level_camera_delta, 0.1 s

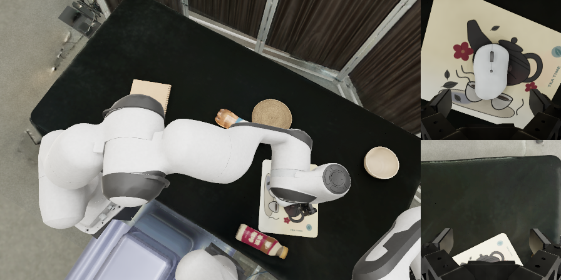R 502 830 -66, 0 100 0, -57 -1 -82, 85. L 286 1009 104, 0 100 0, 26 0 -96, 85. Camera 1124, 0 96 28, 100 0 0

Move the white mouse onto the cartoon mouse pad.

R500500500500500500500 L503500499500500500501
